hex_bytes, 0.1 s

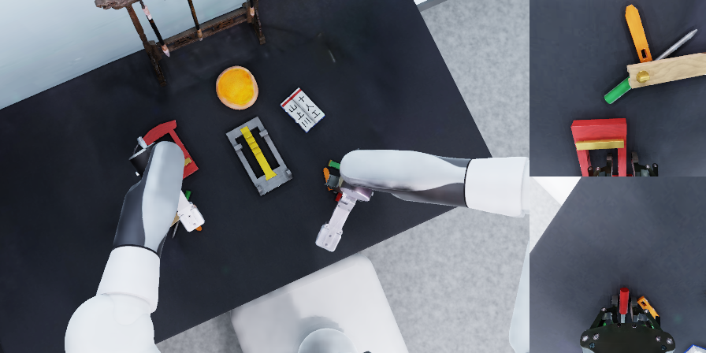R 180 1260 116, -2 100 -3, -91 0 42, 19. L -243 1257 193, -15 96 22, -84 -1 -55, 29. Camera 1274, 0 99 12, 100 0 0

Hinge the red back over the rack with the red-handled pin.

800800800800800800BCB80080080080080080092D
